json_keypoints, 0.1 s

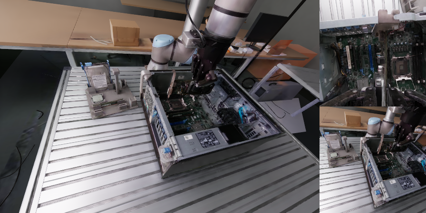R 442 -34 245, -3 3 -100, -99 10 3, 16. Camera 722 -295 496, -60 32 -73, 29 94 18
{"arm": {"points": [445.1, -37.5, 364.9, 459.7, -35.5, 244.5, 424.3, -31.9, 245.5]}}

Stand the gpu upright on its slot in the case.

{"arm": {"points": [461.0, -30.6, 303.0, 467.6, -27.3, 182.8, 447.3, -27.0, 183.4]}}
